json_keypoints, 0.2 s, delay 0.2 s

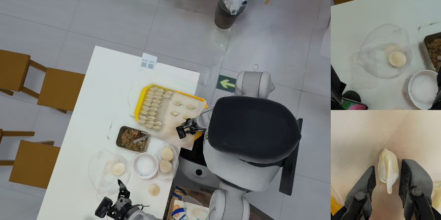R 191 -43 29, 41 29 -86, 58 -81 0, 30. L 461 346 352, 80 -23 -56, -27 -96 1, 120. Camera 289 85 1365, 3 -15 -99, -97 -26 1
{"right": {"points": [141.0, -78.3, 132.7, 176.1, -23.1, 29.1, 205.0, -63.6, 29.3]}, "left": {"points": [364.8, 373.4, 418.3, 441.5, 278.1, 352.4, 479.7, 413.0, 350.9]}}

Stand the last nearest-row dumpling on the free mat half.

{"right": {"points": [148.8, -78.4, 160.0, 183.7, -22.9, 56.3, 213.1, -64.3, 56.5]}}
